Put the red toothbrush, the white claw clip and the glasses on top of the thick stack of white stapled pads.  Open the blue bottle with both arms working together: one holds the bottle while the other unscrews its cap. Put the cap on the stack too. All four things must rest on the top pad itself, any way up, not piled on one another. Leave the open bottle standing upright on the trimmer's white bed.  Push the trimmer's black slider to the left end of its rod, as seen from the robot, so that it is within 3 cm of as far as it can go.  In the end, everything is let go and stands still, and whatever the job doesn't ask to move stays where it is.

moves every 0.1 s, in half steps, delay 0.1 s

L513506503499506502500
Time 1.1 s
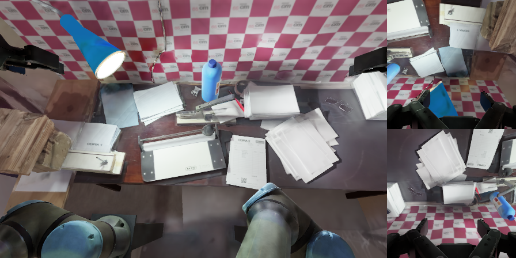C564 R594579327503588548400501505087 L410581334501589546400500501087

L547520509493522508500
L598542515490544515500
L643562515485564524500
L672574503484576528500
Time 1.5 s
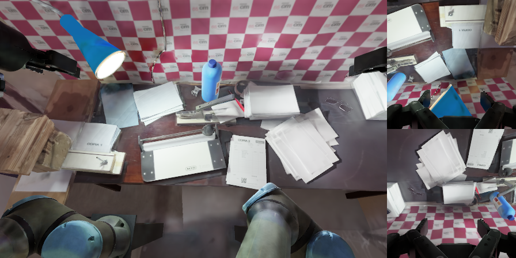C564 R594579327503588548400501505087 L424587336504591541403493524087

L685578485482582530500
L679576467485582529500
L658570457488576529500
L624556457492562525500
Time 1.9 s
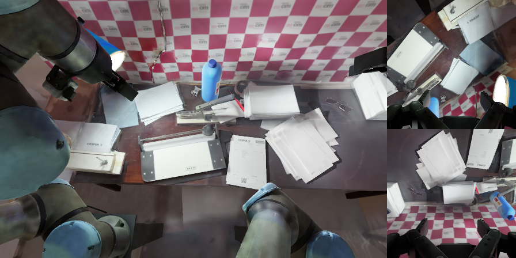C564 R594579327503588548400501505087 L457600331504596529430482569087

L580536469494540516500
L534516485498518506500
L508504497
hold
